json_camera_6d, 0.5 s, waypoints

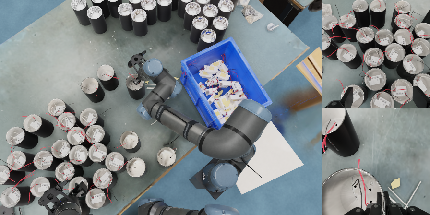R -105 -160 1408, -24 3 97, 72 -67 20, 7. L -350 320 998, -33 -8 94, 74 -64 21, 88. Camera 1482, 0 -28 -96
{"right": {"position": [-0.105, -0.160, 1.408], "rotation": [-0.657, -0.741, -0.141, 0.715, -0.671, 0.195], "gripper": 0.007}, "left": {"position": [-0.350, 0.320, 0.998], "rotation": [-0.588, -0.764, -0.267, 0.739, -0.641, 0.206], "gripper": 0.088}}

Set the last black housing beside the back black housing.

{"right": {"position": [-0.186, -0.292, 1.457], "rotation": [-0.657, -0.741, -0.138, 0.715, -0.671, 0.196], "gripper": 0.000}, "left": {"position": [-0.350, 0.320, 0.998], "rotation": [-0.588, -0.764, -0.267, 0.739, -0.641, 0.206], "gripper": 0.088}}
